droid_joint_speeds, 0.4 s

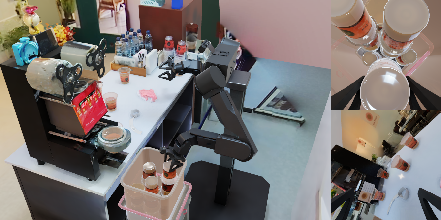R joints -13 23 27 -139 -83 -49 18, 383 -75 214, 82 57 -9, 22 -46 -86, 99. L joints -44 -26 11 127 33 52 -50, 131 424 -47, 36 36 -86, 71 -71 0, 62. Camera -297 1525 1118, 31 -76 -56, -93 -38 0

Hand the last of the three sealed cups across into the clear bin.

[0.00, 0.00, 0.00, 0.00, 0.00, 0.00, 0.00, 0.00, -0.01, 0.00, 0.01, -0.01, 0.02, -0.01, 0.00, 0.19]
